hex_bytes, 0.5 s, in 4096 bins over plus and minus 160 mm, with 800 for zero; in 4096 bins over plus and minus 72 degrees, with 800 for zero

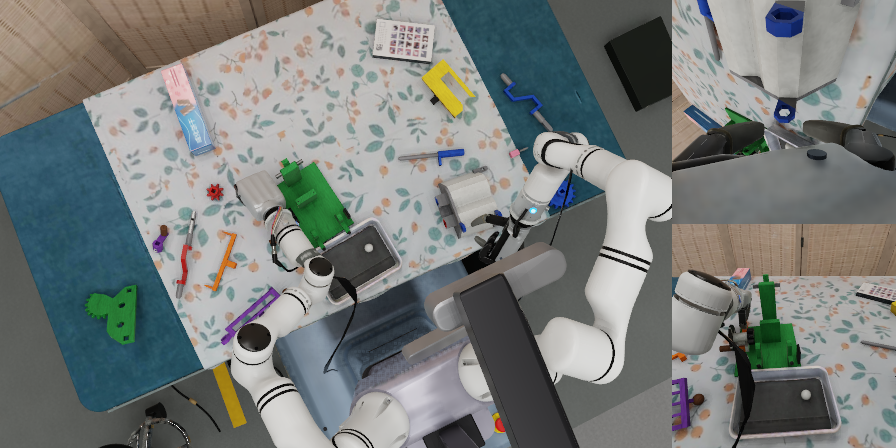R 312 1288 124, -64 69 33, 26 60 -76, 30, tips -11 71 130, -10 124 137, -17 87 82, -34 86 77, -53 91 74. L -158 1356 213, -4 100 2, -51 -3 86, 20, tips -5 73 133, -4 118 140, 7 85 85, 25 87 81, 44 93 78. Camera 1385, 0 99 11, 100 0 0

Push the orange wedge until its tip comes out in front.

8008008008008008009FC8008008008008008008008008008008008008008008007F879F7FF800800800BC0800800800800800800800800800800800800800800800
